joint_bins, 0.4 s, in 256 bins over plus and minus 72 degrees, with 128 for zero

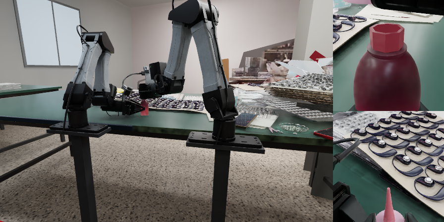R joints 55 108 34 62 12 3, 290 109 115, 71 67 -20, 68 -73 0, 19. L joints 7 126 25 71 81 30, 289 118 40, 25 -97 -7, -97 -25 2, 30. Camera -548 -216 227, 94 24 -22, 25 -97 0

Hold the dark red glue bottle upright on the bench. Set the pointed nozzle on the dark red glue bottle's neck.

128 128 128 128 128 128 14 128 128 128 128 128 128 52
